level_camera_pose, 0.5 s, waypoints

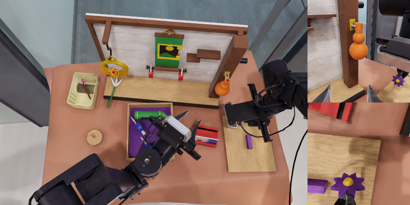R 277 751 236, -16 99 -1, -12 -1 99, 4. L 99 675 217, 65 0 76, 76 0 -65, 38. Camera 813, -1 93 37, 100 1 0
R569688309484599499488499599004 L525669304565500576576500435038

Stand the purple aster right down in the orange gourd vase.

R563666312441578522515484597000 L525669304565500576576500435039
